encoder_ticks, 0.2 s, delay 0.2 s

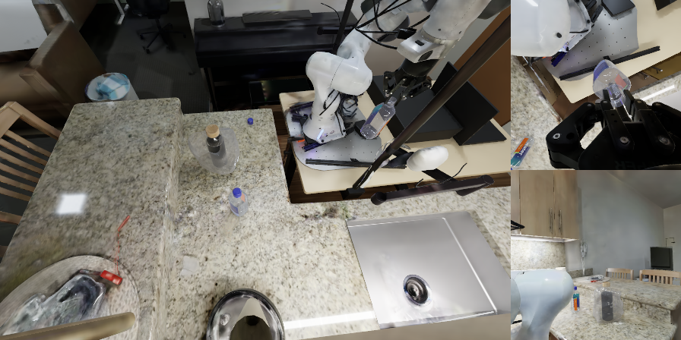R joints 49 -84 32 -149 35 69 6, 202 110 348, 0 2 -100, 47 88 2, 27. Camera 683 -424 823, -49 8 -87, 13 99 1
2611,1088,2411,356,2444,2837,2113,27

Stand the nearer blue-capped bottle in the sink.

2654,1106,2594,449,2619,2861,2254,0
